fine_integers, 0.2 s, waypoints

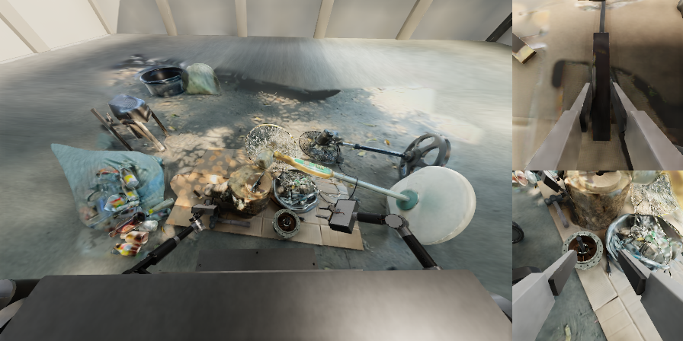R 443 -338 347, 41 57 -71, 81 -58 0, 45. L 625 345 61, 63 -2 -78, -8 -100 -4, 19. Base. Camera 148 0 1085, 62 0 -79, -1 -100 -1
44301,-33827,34705,-23329,-11940,-9640,4515,62483,34509,6056,-29522,1390,-10479,1859,0,0,0

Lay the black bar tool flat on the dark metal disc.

44320,-33792,34730,-23260,-11935,-9638,4540,61563,34679,7284,-29535,1542,-10406,0,0,0,-4
